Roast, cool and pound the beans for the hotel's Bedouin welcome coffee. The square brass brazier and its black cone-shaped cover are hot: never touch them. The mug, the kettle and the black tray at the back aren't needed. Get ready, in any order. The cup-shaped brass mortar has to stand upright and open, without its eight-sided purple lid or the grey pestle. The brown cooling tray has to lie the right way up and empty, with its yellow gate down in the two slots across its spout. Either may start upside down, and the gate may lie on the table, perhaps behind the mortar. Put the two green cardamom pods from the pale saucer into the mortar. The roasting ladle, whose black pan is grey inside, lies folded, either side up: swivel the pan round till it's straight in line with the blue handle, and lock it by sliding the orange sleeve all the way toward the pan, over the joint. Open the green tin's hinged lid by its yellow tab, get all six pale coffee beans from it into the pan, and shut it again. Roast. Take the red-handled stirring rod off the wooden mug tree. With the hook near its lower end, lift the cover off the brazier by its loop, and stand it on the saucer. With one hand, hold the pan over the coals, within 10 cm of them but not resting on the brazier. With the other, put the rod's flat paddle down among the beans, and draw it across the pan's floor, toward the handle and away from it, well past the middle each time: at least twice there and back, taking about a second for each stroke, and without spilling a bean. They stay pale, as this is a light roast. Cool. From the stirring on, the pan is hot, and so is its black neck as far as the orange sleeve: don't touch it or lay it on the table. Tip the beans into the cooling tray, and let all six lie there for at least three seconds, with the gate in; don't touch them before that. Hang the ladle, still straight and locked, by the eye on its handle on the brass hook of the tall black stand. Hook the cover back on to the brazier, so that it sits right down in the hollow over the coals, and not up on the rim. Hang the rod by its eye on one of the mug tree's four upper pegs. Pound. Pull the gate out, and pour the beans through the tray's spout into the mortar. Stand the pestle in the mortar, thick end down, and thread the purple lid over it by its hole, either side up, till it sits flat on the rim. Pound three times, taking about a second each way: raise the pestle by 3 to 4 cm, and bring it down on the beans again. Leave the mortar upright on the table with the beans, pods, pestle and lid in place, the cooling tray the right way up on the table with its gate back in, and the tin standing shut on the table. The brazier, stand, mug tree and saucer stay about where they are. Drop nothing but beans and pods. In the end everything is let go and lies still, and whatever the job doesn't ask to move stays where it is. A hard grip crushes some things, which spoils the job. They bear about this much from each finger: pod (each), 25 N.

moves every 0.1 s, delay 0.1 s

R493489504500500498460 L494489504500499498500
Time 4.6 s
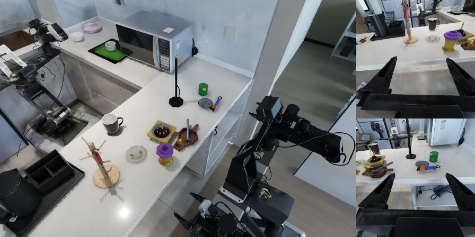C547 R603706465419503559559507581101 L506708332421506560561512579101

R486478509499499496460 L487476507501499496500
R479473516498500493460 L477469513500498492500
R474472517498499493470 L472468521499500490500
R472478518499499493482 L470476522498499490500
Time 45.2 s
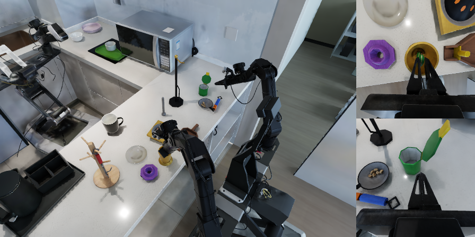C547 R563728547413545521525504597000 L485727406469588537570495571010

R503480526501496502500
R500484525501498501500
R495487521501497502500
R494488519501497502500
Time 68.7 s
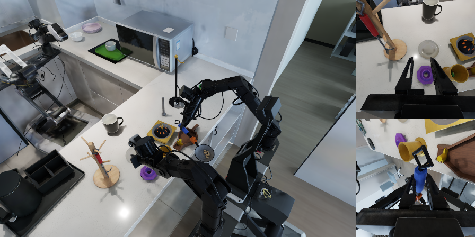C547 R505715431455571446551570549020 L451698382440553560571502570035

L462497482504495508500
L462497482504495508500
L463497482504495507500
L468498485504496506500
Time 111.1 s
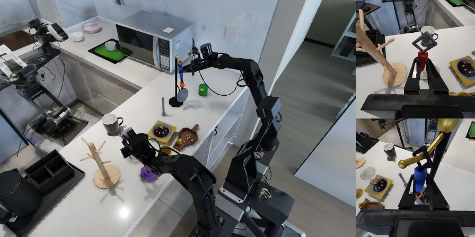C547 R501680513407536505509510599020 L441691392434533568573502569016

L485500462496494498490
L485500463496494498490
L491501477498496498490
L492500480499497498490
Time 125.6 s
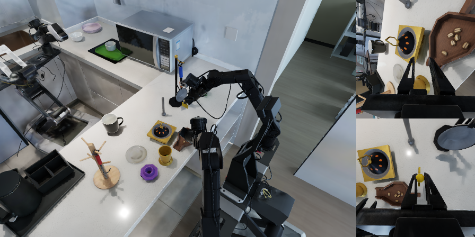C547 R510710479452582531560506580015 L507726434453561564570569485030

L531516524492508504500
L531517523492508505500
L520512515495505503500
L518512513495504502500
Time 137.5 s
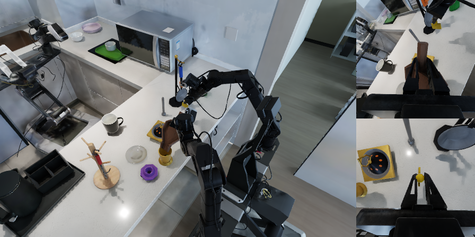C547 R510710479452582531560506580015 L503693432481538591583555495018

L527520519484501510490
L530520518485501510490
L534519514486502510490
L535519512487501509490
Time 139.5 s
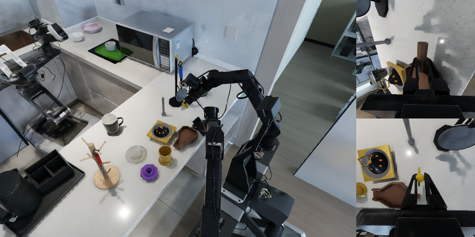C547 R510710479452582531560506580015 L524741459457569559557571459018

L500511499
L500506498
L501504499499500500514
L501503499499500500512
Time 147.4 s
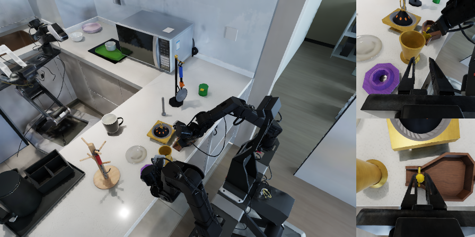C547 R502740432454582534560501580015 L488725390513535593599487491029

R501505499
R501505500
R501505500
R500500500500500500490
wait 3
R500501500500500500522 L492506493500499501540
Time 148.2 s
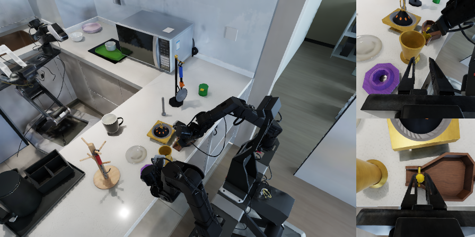C547 R502740432454582534560500580015 L488725390513535593599487491029

R500501500500500500522 L484512486500497503540
R500500500500500500518 L477517482499495503540
R500497500 L478519481499495502539
R499496500 L477519481499494502526
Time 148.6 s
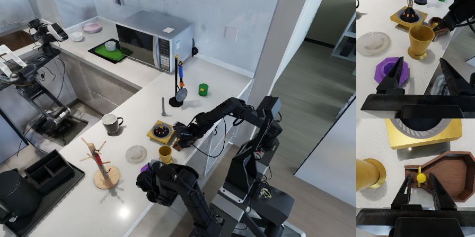C547 R502741432455582534560500580036 L480729385507534594600493495089

R499497500 L477519481499494503511
R504483496 L478518482499495503500
R510471492 L479518482499495502500
R506472492 L486512488499497501500
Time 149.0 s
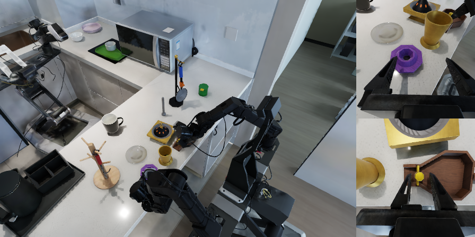C547 R504738432456583535560499580036 L472735378499535594600497502100

R500474504501497505500 L485512488500497501500
R498478519502496507500 L482513486500496503500
R496484532503496507500 L487512489499496501500
R492486537504495509500 L496506496
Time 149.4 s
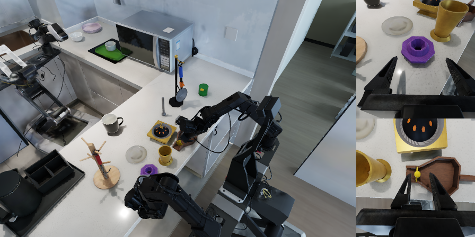C547 R503728436446578533554501584036 L466740373493535593600500507100

R491491537504495509500
R493494537503495508500
R492494537503495507500
R492493538504496508500
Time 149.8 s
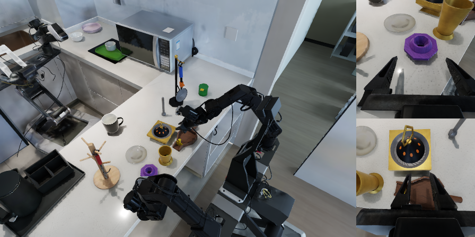C547 R498725449435569532546503589036 L466740373493535593600500507100

R491491537504496509500
R492492536503495508500
R491493537503495508500
R491495538504496508500
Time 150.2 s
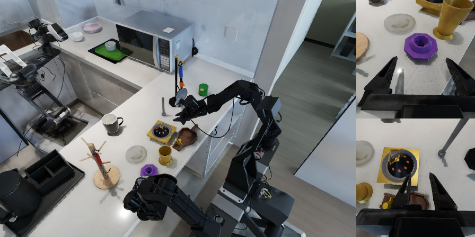C547 R494721463424559529538503593036 L466740373493535593600500507100

R491495538504496508500
R491495537503495508500
R492495535503496507500
R494497530503497505500
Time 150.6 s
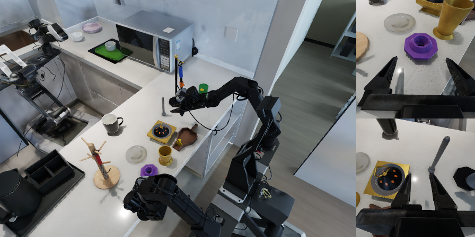C547 R490717476416548526530502595036 L466740373493535593600500508100

R494497523502497504500
R496498514501498503500
R496497512501499503500
R496497511502498503500
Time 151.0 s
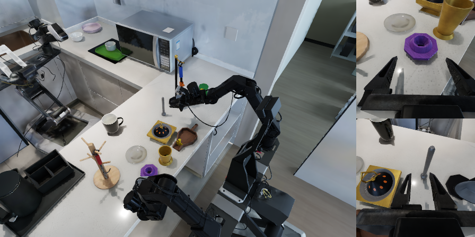C547 R488716482413544524527501596036 L466740373493535593600500508100

R496498512501499503500
R497499512501499502500
R497499509501499502500
R497498508501499502500
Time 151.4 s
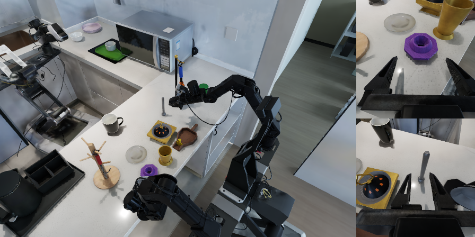C547 R487715486411541522525500597036 L466740373493535593600500508100

R497498508501499502500
R497498509501499502500
R498499506
R499500503
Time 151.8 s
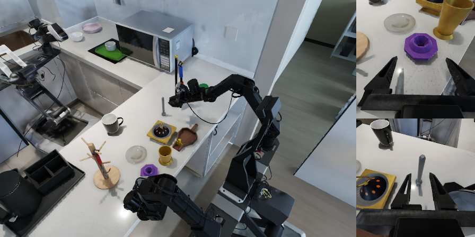C547 R487715489410539522524500597036 L466740373493535593600500508100

hold
hold
R489504504 L499504510
R479508507 L499507519
R484509506 L501506515
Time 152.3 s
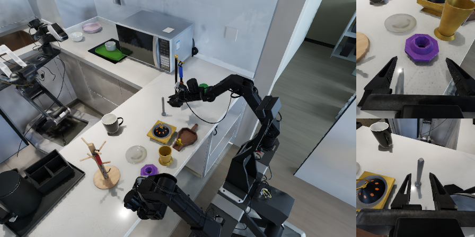C547 R483715490410537522523500597036 L465740376492535593600500508100

R486510504 L502508514
R485508503 L499507515
R485503503 L500507515
R490505502 L501507512
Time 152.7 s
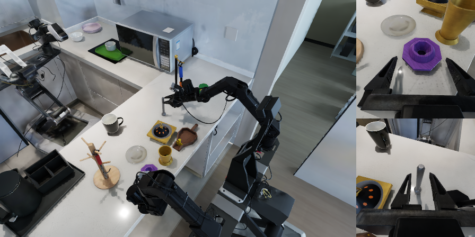C547 R477718492410537522523500597036 L465743382493536593600500508100

R493505501 L500505510
R495503501 L500505509
R496502500 L500504508
R497502500 L500503506
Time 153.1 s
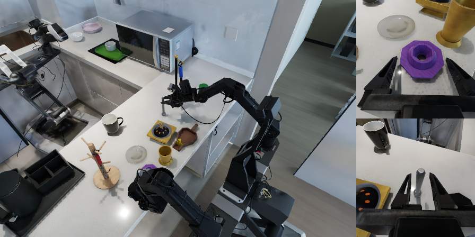C547 R475719492410538522523500597036 L465744385493536593600500507100

R498501500 L500503506
L499503507
L500503506
R500501499500500500464 L500502503
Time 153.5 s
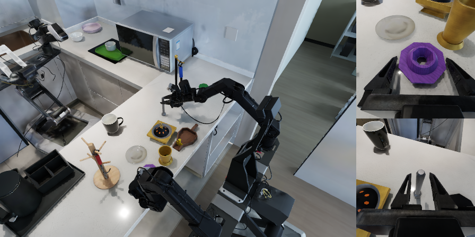C547 R475719492410538522523500597036 L465745387493536593600500507100

R500501499500500500464
R500501499500500499478
R500501499500500499486
R500501499500500500486
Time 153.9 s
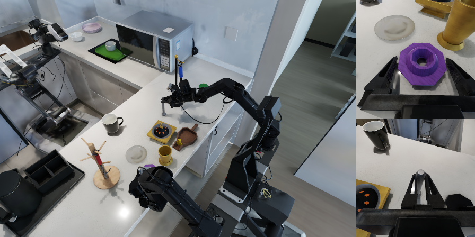C547 R475719492410538522523500597015 L465745388493536593600500507100

R499501499500500500486
L500500500500500500460
L500500500500500500460
L500500500500500500460
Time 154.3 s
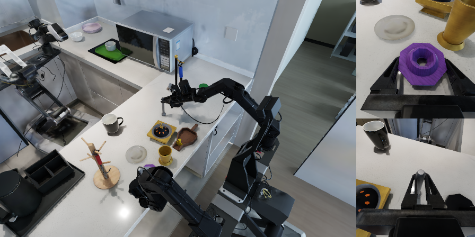C547 R475719492410538522523500597015 L465745388493536593600500507085

L500500500500500500460
L500500500500500500460
L500500500500500500460
hold
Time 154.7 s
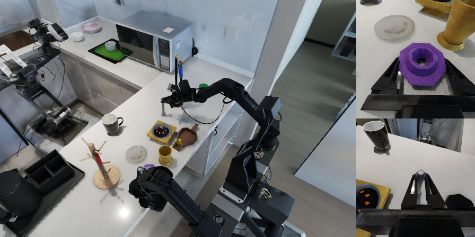C547 R474719492410538522523500597015 L465745388493536593600500507085

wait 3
R502487497 L500493500
R503474494 L500486500
R508470484500498501490 L499481500
R510466476500497504490 L498477501
R512466471500497503490 L498483500501500503490
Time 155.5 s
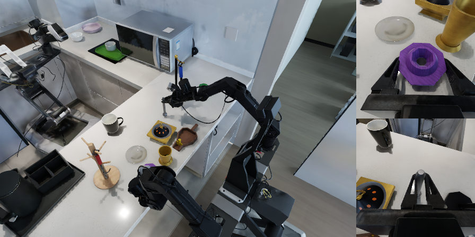C547 R477713487410540519521500598015 L465741387494537593600498507085

R513471470500497502490 L499490500
R513473470500497502490 L500496500
R513473470501497502490 L500498500
R512473469501497502490 L500498500
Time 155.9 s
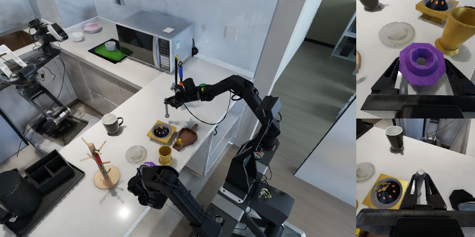C547 R481706475410540516517500599015 L465739388493536593600500508085

R511474468500497502490 L500498500
R510476468500497502490
R509477467500496502490
R509478466500496502490
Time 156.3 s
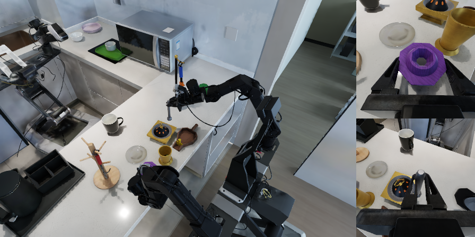C547 R485700462409540512513500599015 L465739388493536593600500508085

R508478466500496502490
R507479465500496503490
R506479465499496503490
R505481465499496502490
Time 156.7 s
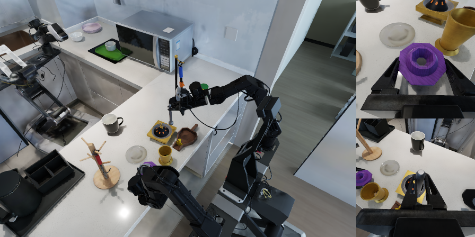C547 R487695449409540507507500600015 L465739388493536593600500508085

R504482465500496502490
R503481464500495503490
R503481463499495503490
R501484464499495503490
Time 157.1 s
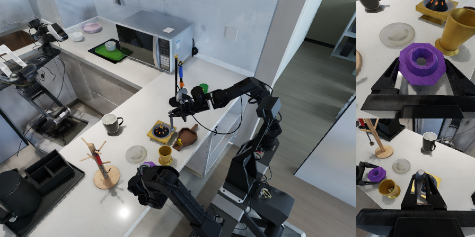C547 R489693435409541501501500600015 L465739388493536593600500508085

R499486464500495502490
R497490464500495502490
R495492464499495502490
R496494478499497502490
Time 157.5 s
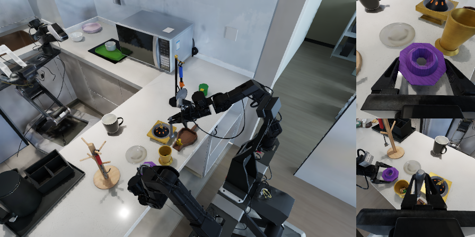C547 R488691420409540495494499600015 L465739388493536593600500508085

R494497483499497502490
R492498484499497502490
R491498484499497502490
R494497487499497502490
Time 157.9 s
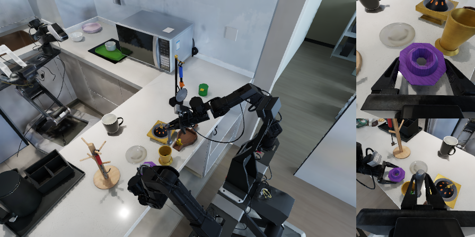C547 R485693414409540491490500600015 L465739388493536593600500508085

R495497491
R495494493500499502490
R495494492500498503490
R496495493499498502490
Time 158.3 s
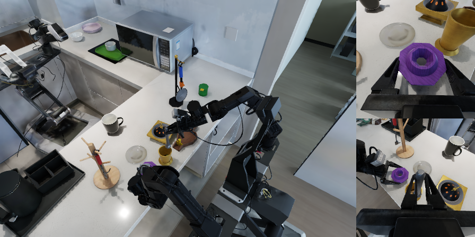C547 R483695410409541489488499599015 L465739388493536593600500508085

R496495495
R496494495
R496494494499499503490
R497494496
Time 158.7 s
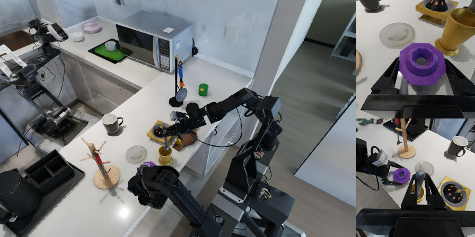C547 R482697408409541488487500599015 L465739388493536593600500508085

R498492499
R499491500
R499490500
R500490500
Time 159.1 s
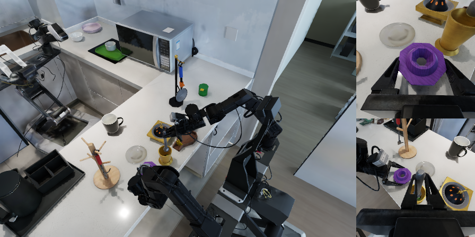C547 R481697407409541488486500599015 L465739388493536593600500508085

R500491501
R500492501
R500494501
R500497501
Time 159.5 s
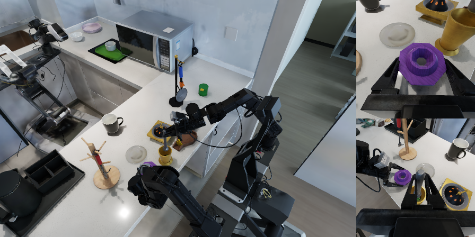C547 R481695407409539488486500599015 L465739388493536593600500508085

hold
hold
R498510501500500499490 L500490505501501497490
R496522502500500497490 L500480511501501495490
R495534501501500495490 L500471516502502496490
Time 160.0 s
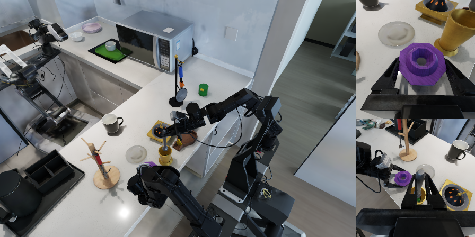C547 R481695407408537487486500599015 L465737389495537593600495508085

R494542501501501492490 L500468517502502497490
R494537501501501492490 L500478510
R495527501501500492490 L500488505
R494516501501500493490 L500497501
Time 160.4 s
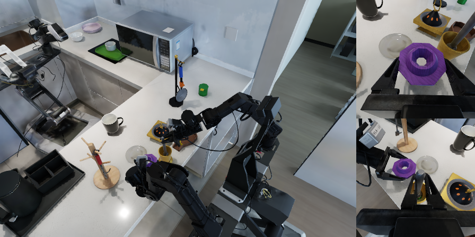C547 R479710407413548487486500599015 L465729393497535594600493506085

R492512501501501493490
R492514500501501493490
R493516500501500492490
R496512501501500495490
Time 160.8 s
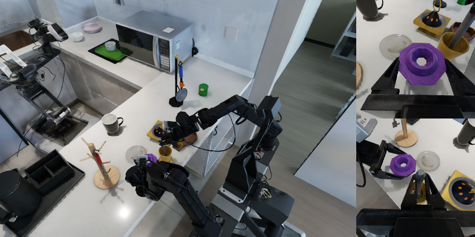C547 R477713406417555488486500599015 L465729393497535594600492506085

R498507502
R500507501500500498524
R501507501500500498524
R501506501500500498519
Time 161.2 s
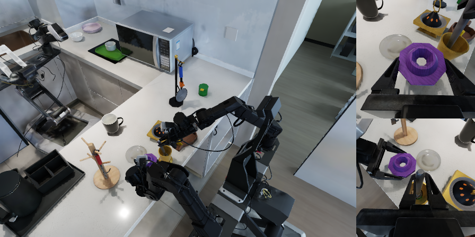C547 R476713407417555488486500599034 L465729393497535594600492506085

R501507501
R501505501
R500504501
R500502501
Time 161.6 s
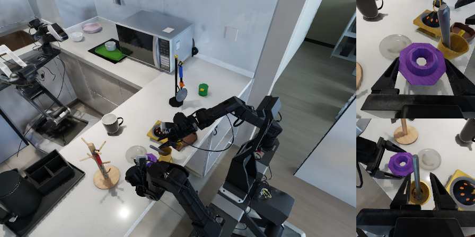C547 R476714407418556488486500599037 L465729393497535594600492506085

R509494501
R519486501500500501500
R516486500
R515483500
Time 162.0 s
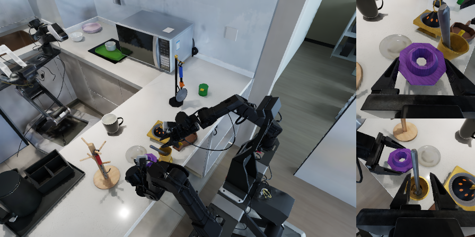C547 R480711408418556488486501599037 L465729393497535594600492506085

R515487500
R517491501
R512492500
R510491499
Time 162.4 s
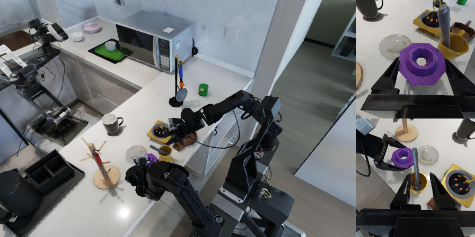C547 R485708409418556488486501599037 L465729393497535594600492506085

R509493499
R508494499
R507493499
R508494499
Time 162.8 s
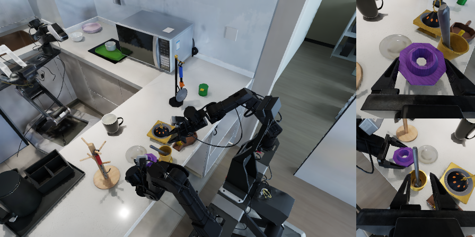C547 R488706409418556488486501599037 L465729393497535594600492506085

R508494500
R507494500
R504496499
R502498498
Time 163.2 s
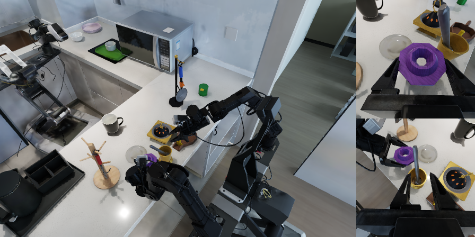C547 R490704409418556488486501599037 L465729393497535594600492506085

R501499498
hold
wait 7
L510494493500500499490
L521487485501500498490
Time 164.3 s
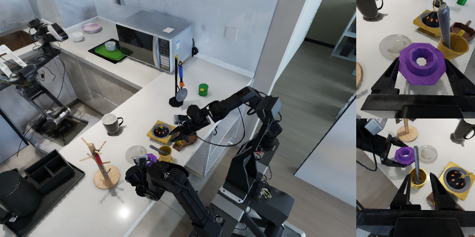C547 R490704409418556488486501599037 L466729392498535594600492506085

L528481480501500498490
L528479480501499499490
L528477481502499498490
L528477481502499498490
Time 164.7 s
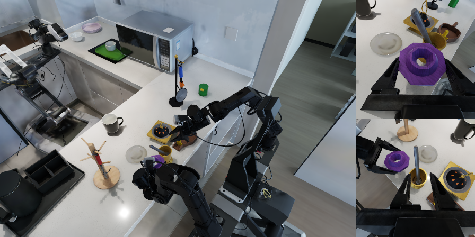C547 R490704409418556488486501599037 L478723386500534594599487505085

L525471484503499497490
L524465487503499495490
L510460500504500494490
L497458511505500494490
